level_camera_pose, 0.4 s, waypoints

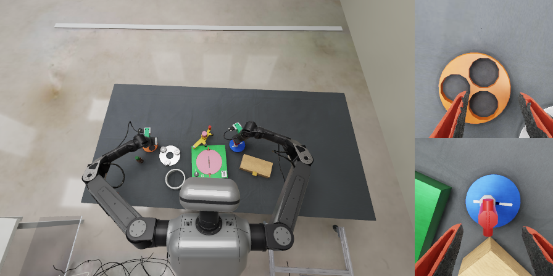R 194 1101 419, -7 99 15, 89 0 45, 59. L -372 1166 431, -4 94 35, 100 1 9, 50. Camera 1225, 0 93 37, 100 0 0
R549775355493599515589500545059 L407792358496594535600501509050

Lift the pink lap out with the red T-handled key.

R547776355500599516600500501060 L407792358496594535600501508050
